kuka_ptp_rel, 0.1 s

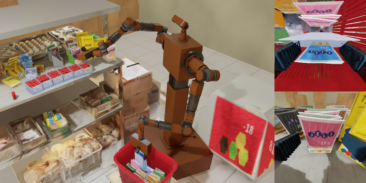R joints 16 104 -29 -36 54 98 98, 721 -295 84, 53 -79 -30, -83 -56 0, 87. L joints -103 -83 118 -90 -11 98 -56, 450 342 -481, 1 2 -100, 47 -88 -1, 76. Camera 906 1538 957, -28 -78 -56, -94 34 0

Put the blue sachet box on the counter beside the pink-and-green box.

R: PTP_REL {A1 1.11, A2 1.86, A3 0.73, A4 -0.25, A5 0.81, A6 2.25, A7 0.24}
R: GRIP(88.0)
L: PTP_REL {A1 -0.92, A2 -0.08, A3 -0.14, A4 -2.99, A5 -0.52, A6 3.99, A7 -0.59}
L: GRIP(70.5)
